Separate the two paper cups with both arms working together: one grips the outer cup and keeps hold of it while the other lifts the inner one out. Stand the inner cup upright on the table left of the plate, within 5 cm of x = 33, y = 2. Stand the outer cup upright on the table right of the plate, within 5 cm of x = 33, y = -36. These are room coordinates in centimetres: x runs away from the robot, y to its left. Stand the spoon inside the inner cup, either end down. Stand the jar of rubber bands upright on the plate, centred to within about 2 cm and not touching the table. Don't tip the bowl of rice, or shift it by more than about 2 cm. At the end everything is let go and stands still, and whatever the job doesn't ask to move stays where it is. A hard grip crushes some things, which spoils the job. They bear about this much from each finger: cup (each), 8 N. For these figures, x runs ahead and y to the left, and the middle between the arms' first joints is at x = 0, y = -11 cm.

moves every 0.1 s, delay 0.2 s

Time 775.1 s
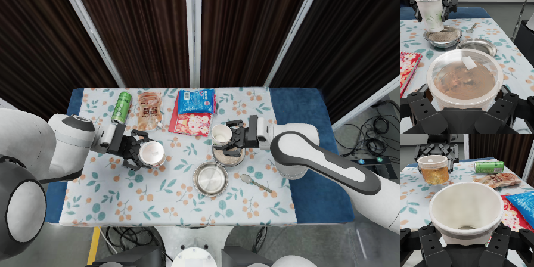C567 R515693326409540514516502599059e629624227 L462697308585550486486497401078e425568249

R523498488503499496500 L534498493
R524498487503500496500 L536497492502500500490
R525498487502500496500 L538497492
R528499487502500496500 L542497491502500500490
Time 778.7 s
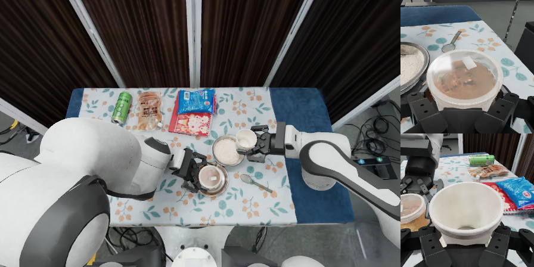C567 R536692321412542520521499598059e632621209 L513712291583551478475497403078e444574254

hold
hold
L499498500
L499498499
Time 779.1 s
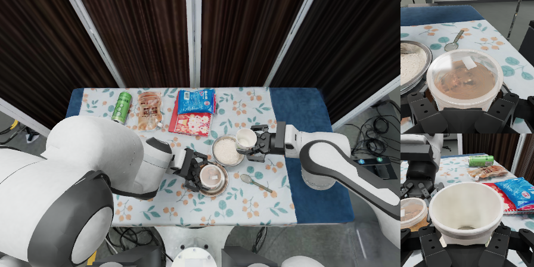C567 R536692322411542520522499598059e632622209 L514713292584550479476498403078e444575256

L500498499
L500498498
L500498499
L499498499
L499498499
L499498499
L499498499500500501514
L498497499500500501507
L498497499500500501507
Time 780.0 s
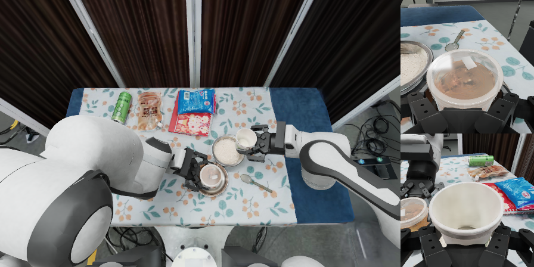C567 R536692322411542520522499598059e632622209 L514713292584550479476499403078e444575256

L498497499
L487498499
L477499500
L468498502
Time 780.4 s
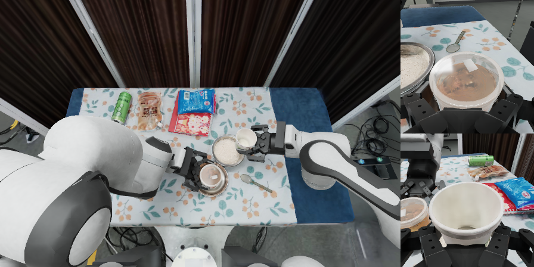C567 R536692322411542520522499598059e632622209 L514712293584550479477499403085e444575256

L463495502499501499500
L468476501498502495500
L475459499497503491500
L484442502497503488500
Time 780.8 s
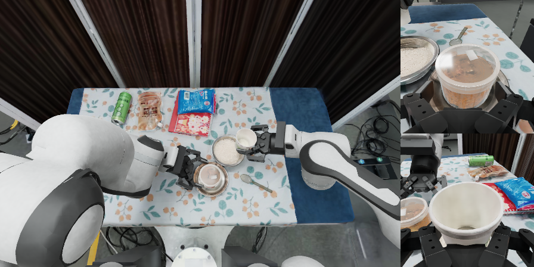C567 R536692322411542520522499598059e632622209 L506711295584551481479499402085e441573255

L490431504496503486500
L506436515494502484500
L520446524493502483500
L529466528492503485500
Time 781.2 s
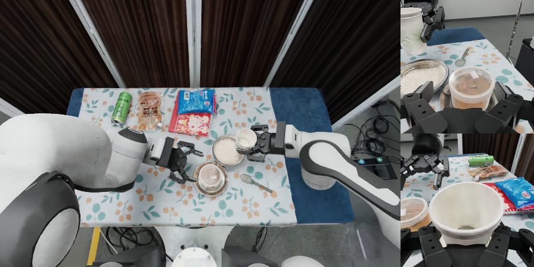C567 R536692322411542520522499598059e632622209 L503695298591538481478502402085e436569251

L536482533492503487500
L539493535492502488500
L529503527493502491500
L527506527493502490500
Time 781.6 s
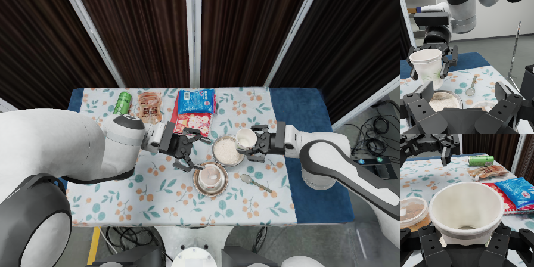C567 R536692322411542520522499598059e632622209 L510680306595523479477503403085e434569250

L525505527493501490500
L525502528493501490500
L524502526493501492500
L518503521494501494500
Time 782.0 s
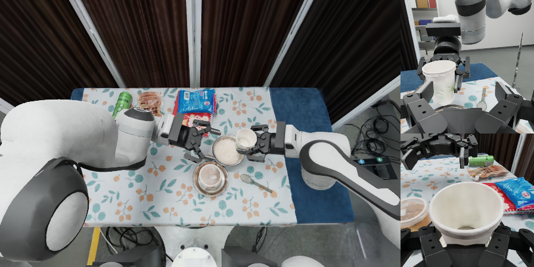C567 R536692322411542520522499598059e632622209 L519678313596514478477503403085e436574257

L515503518494501495500
L512503515494502495500
L511503514494502495500
L510504513494501496500
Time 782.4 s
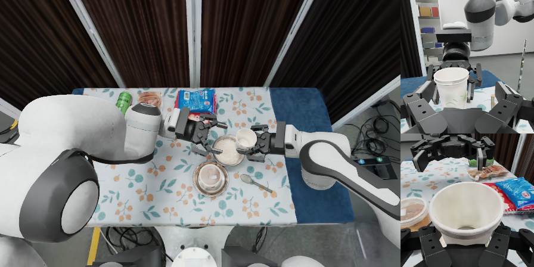C567 R536692322411542520522499598059e632622209 L524677318597508478477503403085e437578261

L510505512495501496500
L509506511495501496500
L509505510495502496500
L508506510495502497500
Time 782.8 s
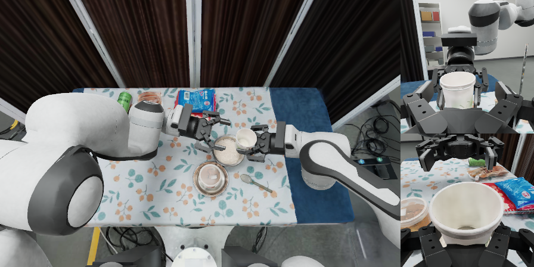C567 R536692322411542520522499598059e632622209 L527676321597505477477503403085e437581263

L506506508495501497500
L504507506495501498500
L502507504495501498500
L501507504495502499500
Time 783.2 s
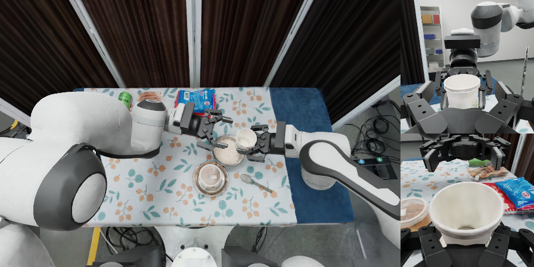C567 R536692322411542520522499598059e632622209 L528675322597503477477503403085e438582264

L501507504495502499500
L501507504495502499500
L501507503496501499500
L500507502
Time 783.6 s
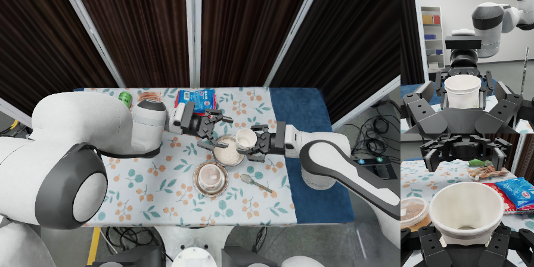C567 R536692322411542520522499598059e632622209 L529675323597502477477502403085e438583265

L499504501
hold
L499498499
L499497498
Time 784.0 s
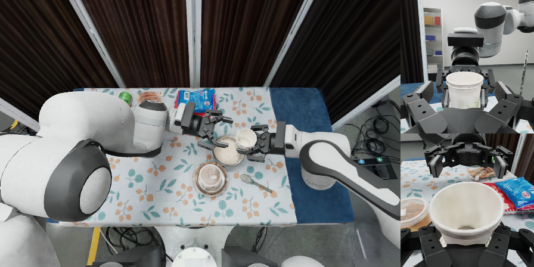C567 R536692322411542520522499598059e632622209 L529678324597500477477499403085e438586267

L499498497
L499499497
L499499497
L499499497
L499498497
L499498498
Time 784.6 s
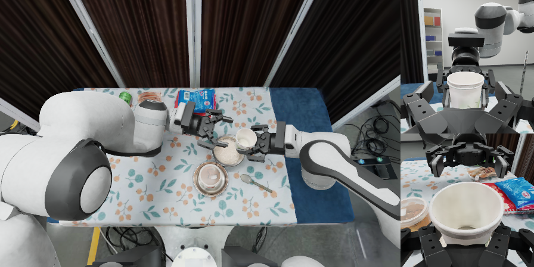C567 R536692322411542520522499598059e632622209 L529677324597500477477499403085e438586267

L500498498
L500499498
L500500498
L500501497
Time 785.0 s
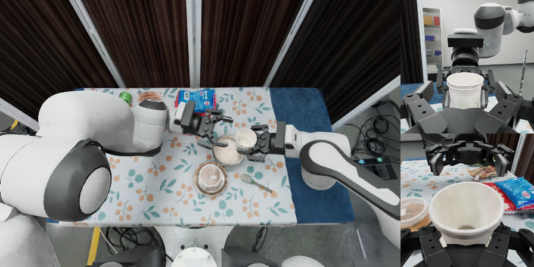C567 R536692322411542520522499598059e632622209 L529677324597500476476499403085e438585267

L500502498
hold
hold
hold
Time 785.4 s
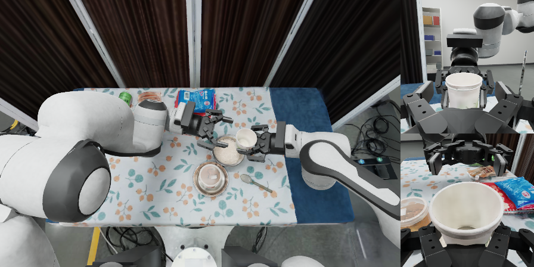C567 R536692322412542520522499598059e632621209 L529677323597500476476499403085e438585267

hold
L512500498
L525500494
L532500492
L535500493
L533499496
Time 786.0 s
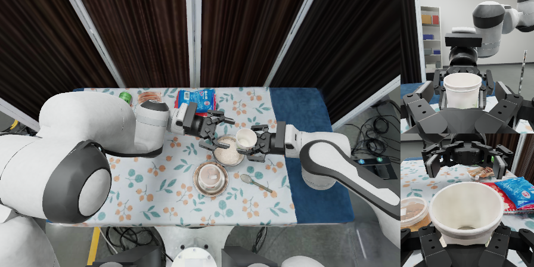C567 R536692322412542520522499598059e632621209 L531677322597501475475499403085e439585267

L527499499
L519499503
L516499505
L514499506
